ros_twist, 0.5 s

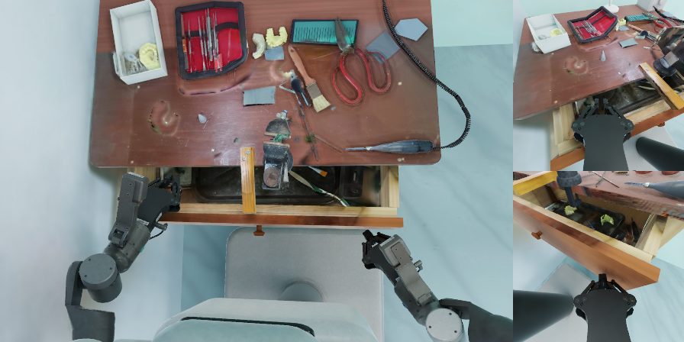R 190 -163 -99, 69 46 -56, 55 -83 -1, 0. L 301 247 8, 76 -28 -59, -35 -94 0, 11. Camera 166 -68 952, 16 14 -98, 1 -99 -14

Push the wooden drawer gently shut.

right_twist: {linear: {x: 0.156, y: -0.001, z: 0.000}, angular: {x: 0.02, y: -0.04, z: -0.21}}
right_gripper: {position: 0.000}
left_twist: {linear: {x: 0.000, y: 0.000, z: 0.000}, angular: {x: 0.00, y: 0.00, z: 0.00}}
left_gripper: {position: 0.012}
